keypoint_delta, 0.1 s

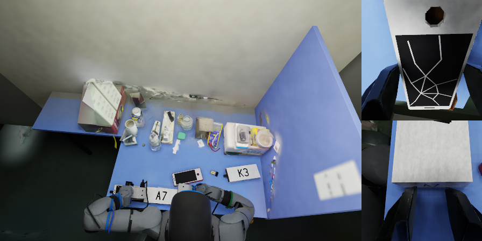R 14 998 121, -66 74 -8, 8 17 98, 29. L -243 992 142, -12 98 14, -6 13 -99, 64. Camera 1026, 1 87 50, 100 -2 0

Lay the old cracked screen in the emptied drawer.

R500500500500499495500501504 L499501496500498510498502488
